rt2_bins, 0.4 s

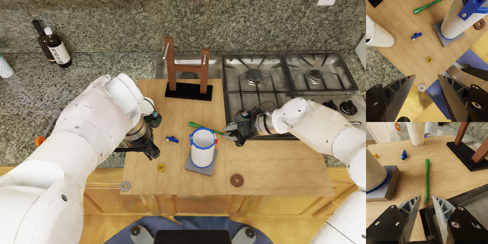R 522 -126 36, 24 69 -68, 94 -33 0, 27. L 370 140 169, 9 -10 -99, -71 -71 1, 49. Camera -3 -2 877, 57 4 -82, 3 -100 -3

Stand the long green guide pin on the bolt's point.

0 130 133 123 128 128 128 174 128 128 128 128 128 128 105
